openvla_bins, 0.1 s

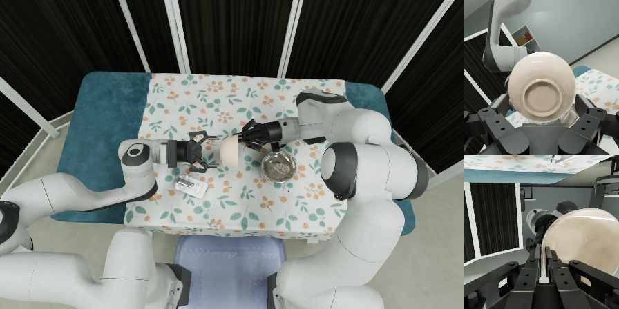R 18 -59 1071, -98 17 -9, 19 89 -42, 5. L -52 -9 1046, 100 1 -1, -1 99 12, 85. Camera 1144, 0 -43 -90

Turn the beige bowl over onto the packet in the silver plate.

128 128 128 128 128 128 0 128 128 128 128 128 128 255
